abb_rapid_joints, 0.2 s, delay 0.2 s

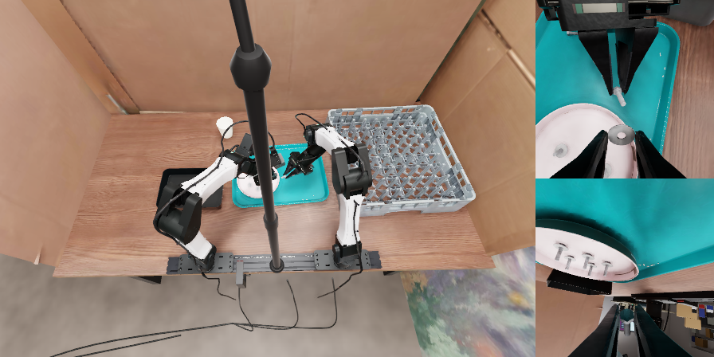R joints 12 120 88 -72 -46 59, 324 -63 95, -27 67 -69, -84 -52 -17, 10. L joints -30 91 64 -33 25 35, 298 -5 145, 18 -60 -78, -95 -31 2, 20. Camera -187 10 989, 49 0 -87, -2 -100 -2
T_ROB_R: MoveAbsJ [11.6,119.9,88.1,-72.2,-45.8,59.0], vmax, fine, tool0;
T_ROB_R: g_MoveTo 10.1;
T_ROB_L: MoveAbsJ [-30.5,91.0,64.4,-33.2,25.4,34.9], vmax, fine, tool0;
T_ROB_L: g_MoveTo 20.2;

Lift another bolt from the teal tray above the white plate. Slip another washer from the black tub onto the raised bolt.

T_ROB_R: MoveAbsJ [11.5,119.7,89.2,-72.2,-47.7,58.9], vmax, fine, tool0;
T_ROB_R: g_MoveTo 0.0;
T_ROB_L: MoveAbsJ [-32.2,91.3,64.9,-32.4,23.7,32.9], vmax, fine, tool0;
T_ROB_L: g_MoveTo 9.3;
